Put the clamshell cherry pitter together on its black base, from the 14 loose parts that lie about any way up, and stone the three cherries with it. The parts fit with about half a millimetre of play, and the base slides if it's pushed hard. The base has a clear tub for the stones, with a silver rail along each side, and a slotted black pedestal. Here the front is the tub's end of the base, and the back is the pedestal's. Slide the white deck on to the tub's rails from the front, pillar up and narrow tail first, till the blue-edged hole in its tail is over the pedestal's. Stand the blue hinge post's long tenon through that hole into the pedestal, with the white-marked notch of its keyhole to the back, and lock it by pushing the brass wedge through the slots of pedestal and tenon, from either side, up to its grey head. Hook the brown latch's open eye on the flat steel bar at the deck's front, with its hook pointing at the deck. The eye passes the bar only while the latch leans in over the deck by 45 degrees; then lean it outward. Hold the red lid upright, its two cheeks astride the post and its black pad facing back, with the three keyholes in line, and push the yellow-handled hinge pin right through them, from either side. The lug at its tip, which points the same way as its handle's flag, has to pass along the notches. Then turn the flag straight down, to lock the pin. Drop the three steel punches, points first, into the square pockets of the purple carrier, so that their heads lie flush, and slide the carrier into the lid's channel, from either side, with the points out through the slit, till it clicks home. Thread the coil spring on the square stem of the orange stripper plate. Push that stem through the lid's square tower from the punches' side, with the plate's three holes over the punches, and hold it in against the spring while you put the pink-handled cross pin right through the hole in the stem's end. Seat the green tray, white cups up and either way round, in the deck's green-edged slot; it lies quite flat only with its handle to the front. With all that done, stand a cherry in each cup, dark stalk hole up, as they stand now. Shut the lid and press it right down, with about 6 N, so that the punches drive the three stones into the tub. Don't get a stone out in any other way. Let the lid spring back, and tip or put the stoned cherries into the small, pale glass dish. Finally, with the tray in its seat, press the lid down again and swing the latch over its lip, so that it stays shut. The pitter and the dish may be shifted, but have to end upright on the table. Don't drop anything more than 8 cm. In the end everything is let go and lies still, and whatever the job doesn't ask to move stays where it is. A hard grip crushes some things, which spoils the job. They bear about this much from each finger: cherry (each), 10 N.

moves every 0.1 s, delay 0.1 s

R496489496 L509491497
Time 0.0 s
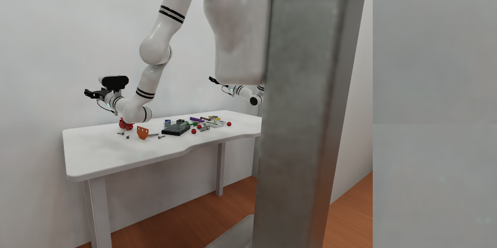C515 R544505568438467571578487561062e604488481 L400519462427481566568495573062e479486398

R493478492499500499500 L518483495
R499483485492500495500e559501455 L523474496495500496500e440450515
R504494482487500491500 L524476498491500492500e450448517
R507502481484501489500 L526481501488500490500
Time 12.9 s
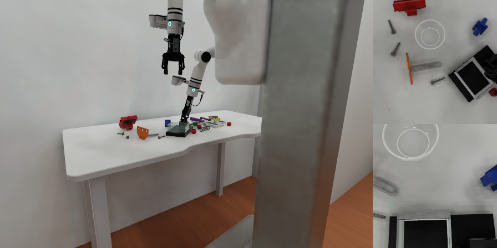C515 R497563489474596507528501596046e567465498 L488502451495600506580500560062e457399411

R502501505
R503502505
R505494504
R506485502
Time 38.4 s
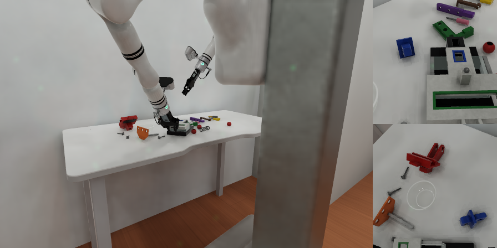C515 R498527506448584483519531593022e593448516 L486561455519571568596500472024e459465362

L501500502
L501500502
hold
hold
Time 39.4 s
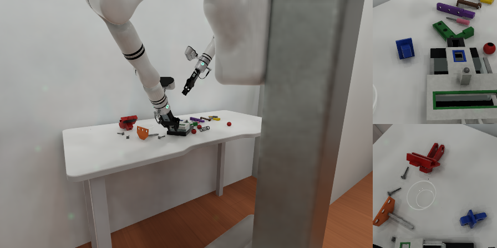C515 R498527506448584483519531593022e593448516 L487561456519571567596500472024e458465363

L500501503
L500501503
L500500503
L500500503
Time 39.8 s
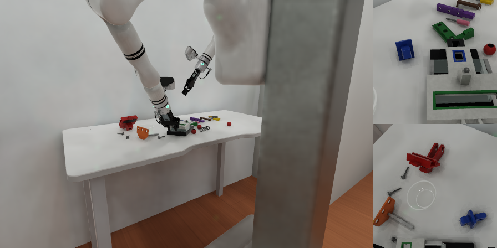C515 R498527506448584483519531593022e593448516 L487561457519571567596500472024e458465364

L501500503
L501500503
L501500503
L501500503
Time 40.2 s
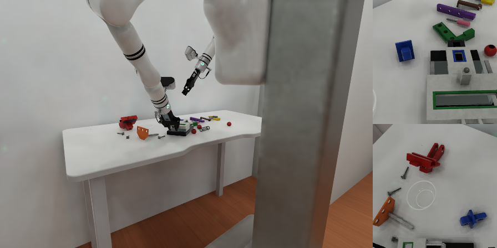C515 R498527506448584483519531593022e593448516 L487561458519571567596500472024e458465365

L501501504
L501501504
L501500504
L501500503499500500490
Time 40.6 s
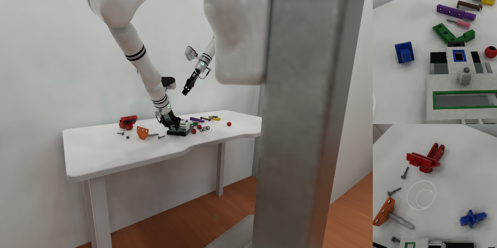C515 R498527506448584483519531593022e593448516 L487561459519571567596500472024e458465366

L500500503
hold
hold
hold
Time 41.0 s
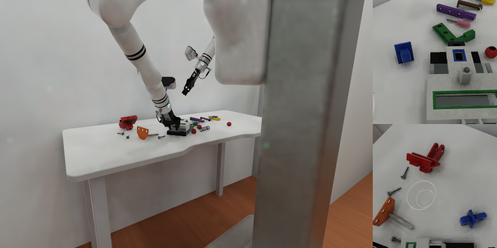C515 R498527506448584483519531593022e593448516 L488561459519572567596500472024e457465367

hold
L501500504
L502500506
L502500509
L503500510
L503499511
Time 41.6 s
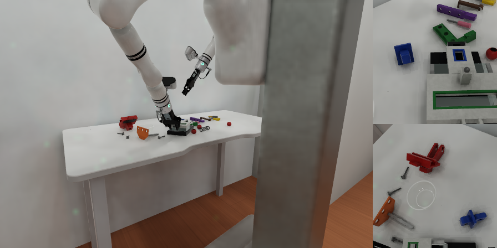C515 R498527506448584483519531593022e593448516 L488561461519572567596500472024e457466368

L503499509
L502500507
L502500507
L502500508
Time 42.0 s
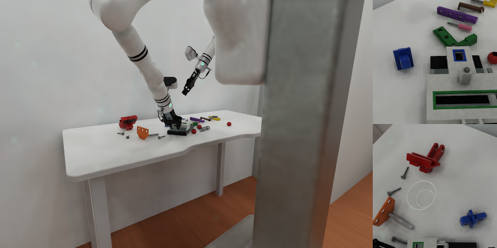C515 R498527506448584483519531593022e593448516 L489561464519572567596500472024e456466371

L503500508
L503499507
L501500504
L501500502
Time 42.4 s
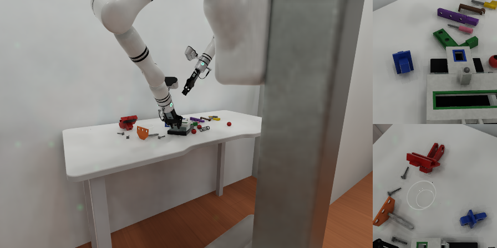C515 R498527506448584483519531593022e593448516 L489561466519572567596500472024e456467373

hold
hold
L500500501499500500514
L500500501499500500511
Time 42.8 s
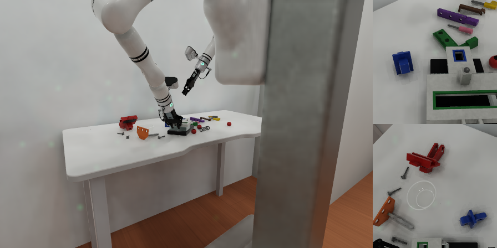C515 R498527506448584483519531593022e593448516 L489562466519572566596500472026e456467373

L500499501500500500507
hold
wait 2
L498496496
L497492493
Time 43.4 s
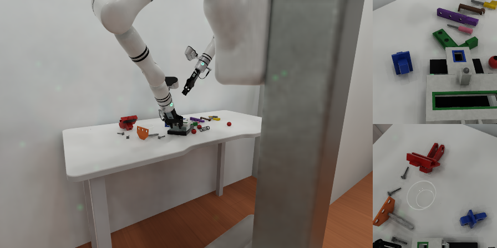C515 R498527506448584483519531593022e593448516 L490561466520572566596500472034e456466373

L495489488
L494486486
L493486485
L493487486
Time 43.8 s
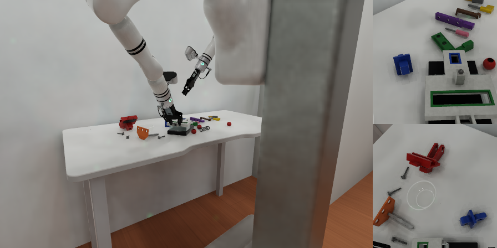C515 R498527506448584483519531593022e593448516 L489556462520572567596500472034e454462370

L495493491
L497498496
hold
hold
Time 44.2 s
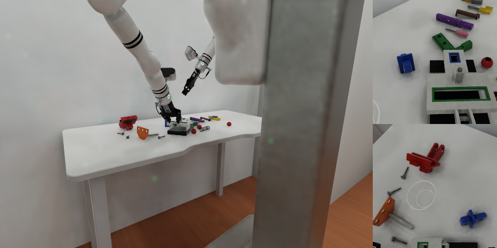C515 R498527506448584483519531593022e593448516 L488553459520572566596500472034e453459367

hold
L499507500500500501479
L499514501500500500479
L501517501500500499488
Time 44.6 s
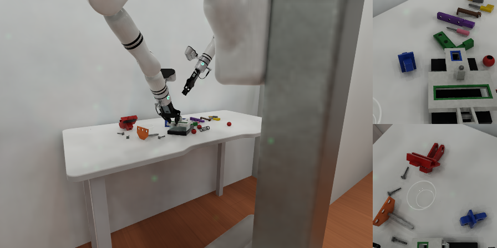C515 R498527506448584483519531593022e593448516 L487555459519572566596501472020e454460367

L502514502
L503510501
L503506503
L503505504
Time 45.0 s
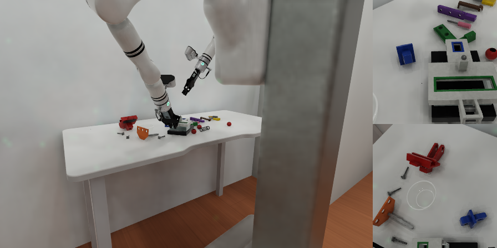C515 R498527506448584483519531593022e593448516 L487560459519572566596500472013e456464368

L503502506
L503500506
L503501505
L503502505
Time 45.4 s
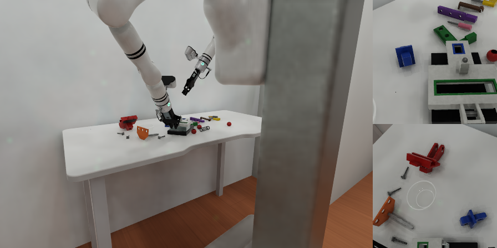C515 R498527506448584483519531593022e593448516 L488561461519572567596500472013e456465369

L503501505
L503500506
L502501503
L502501501
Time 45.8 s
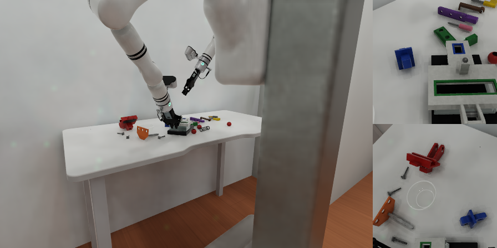C515 R498527506448584483519531593022e594448516 L488561463519572566596500472013e456465371

hold
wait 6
R507500497 L498495493
R515500494 L496491486
R524502492 L492484487499500501513
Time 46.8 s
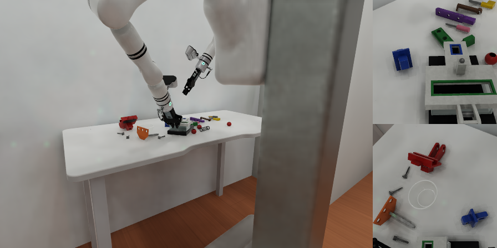C515 R500527505448584483519531593022e597447516 L489559461520572567596500471013e455463370

R528502491 L491477492499499501513
R524502492 L491473507497497501508
R519501495 L489474517493494502500
R513500497 L491476520495496503500
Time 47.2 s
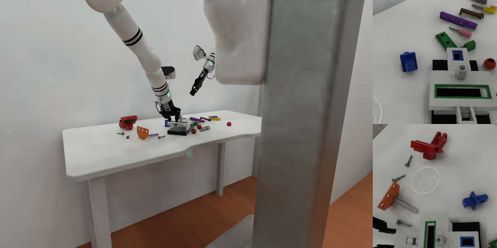C515 R509527501448584483519531593022e604446517 L486549462517576563597498477026e450455374

R507501499 L490481523495496502500
R502501500 L488486527493494502500
L488483534494495503500
L490488534494494502500
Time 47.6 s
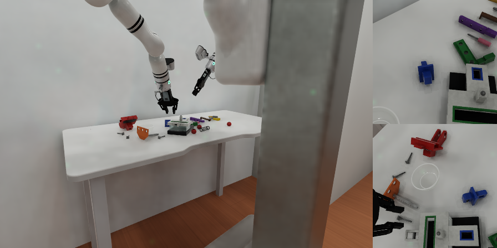C515 R511527501448584483519531593022e607446516 L483544470511581558599497484026e445446390

L487494536493493502500
L490496535493494502500
L493501533495494502500
L495507526495494502500
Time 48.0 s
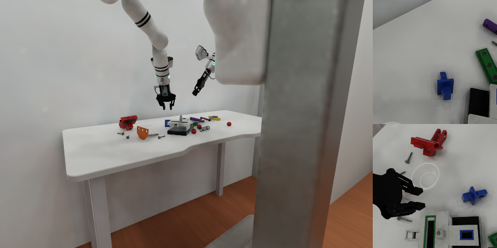C515 R511527501448584483519531593022e607446516 L478543483504587550600498495026e448437410

L497510518495495502500e518494533
L498506516496496501500
L500506512
L500507507
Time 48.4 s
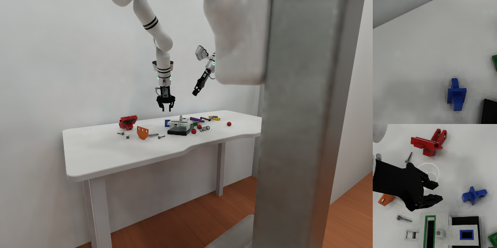C515 R511527501448584483519531593022e607446516 L476546490499590544600500501026e454435422

L499509501
L498508501
L498508501
L499508501
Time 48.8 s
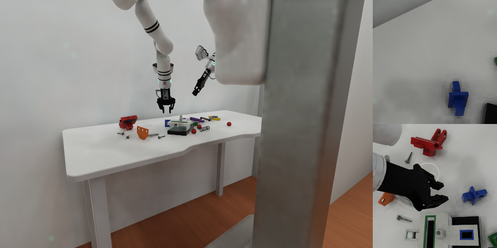C515 R511527501448584483519531593022e607446516 L476549492499590544600500501026e456437424

L499508501
L498505500
L499502499
L498501499
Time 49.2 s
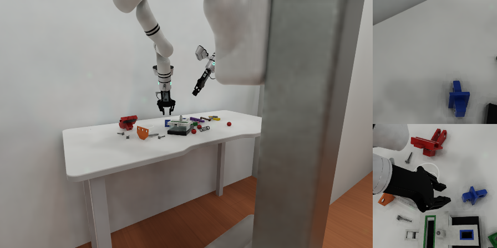C515 R511527501448584483519531593022e607446516 L476551493499590544600500501026e457439425

L498501499
L498501499
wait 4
L499509508500499501500
L499519516
L504522517
L506519514
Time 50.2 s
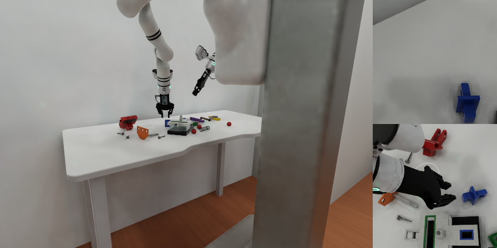C515 R511527501448584483519531593022e607446516 L474556496497590544600502503026e460442427

L505512509
L505510507
L503510507
L503509505
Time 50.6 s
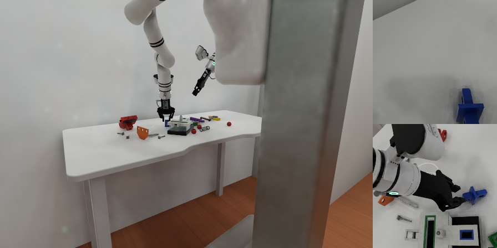C515 R511527501448584483519531593022e607446516 L475563500498590544600501502026e464447431

L503507504
L502506503
L502506503
L502507503
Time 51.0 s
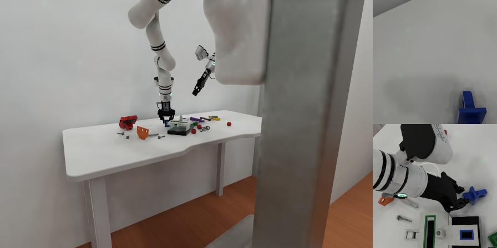C515 R511527501448584483519531593022e607446516 L475565502498590544600501502026e467450432

L502505501
L502503500
L501503501
L501503502500499499494
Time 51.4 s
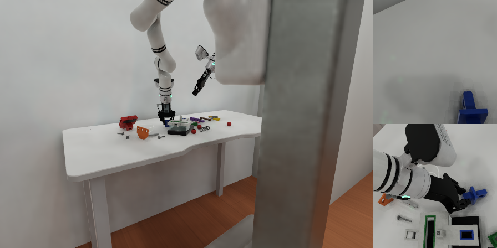C515 R511527501448584483519531593022e607446516 L475567502498590544600501502026e468451432

L502502501500499499494
L501500501500500500483
L501500501500500500486
L501500501500500500491
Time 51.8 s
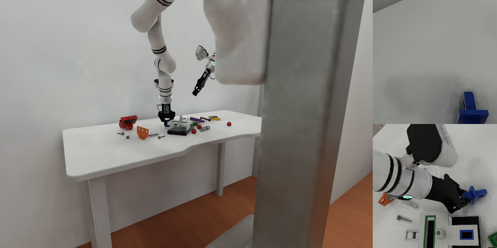C515 R511527501448584483519531593022e607446516 L475567502498590544600501503016e468452432

L501500500500500500491
L501500500500500500491
hold
hold
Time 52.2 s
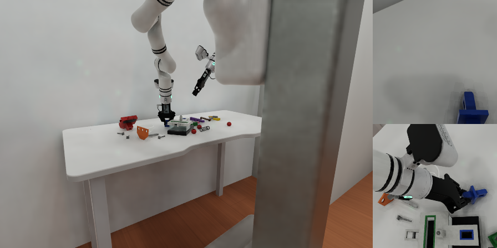C515 R511527501448584483519531593022e607446516 L475567502498590544600501503016e468451432

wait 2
L501490500
L501480500
L498475502501494497490
L498475502502487493490
L500479501503485492490
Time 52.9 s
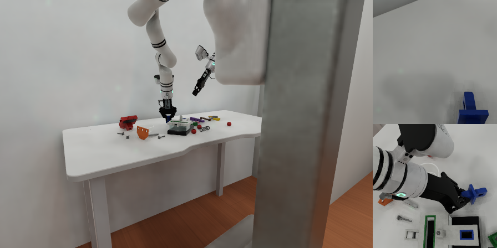C515 R511527501448584483519531593022e607446516 L478560502499590544599496510016e465447432

L499483500503485492490
L500486498502485491490
L500487498501484491490
L501487498501485491490
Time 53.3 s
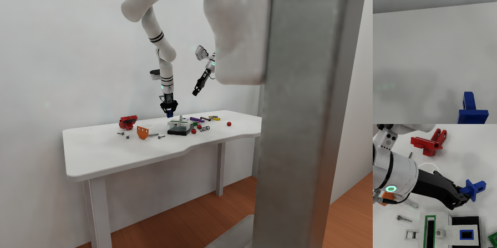C515 R511527501448584483519531593022e607446516 L480553502501588547591480535016e460444427

L501488498502485491490
L500489498502484490490
L501490497501485490490
L501490497501484490490
